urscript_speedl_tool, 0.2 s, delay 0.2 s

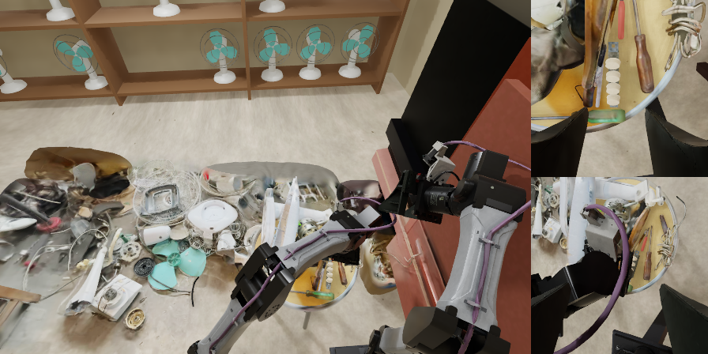R 318 569 398, -39 65 65, 89 45 8, 85. L 206 807 375, 7 94 34, 98 0 -19, 55. Camera 1482, -1 74 67, 100 2 0

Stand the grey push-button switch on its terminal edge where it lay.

halt
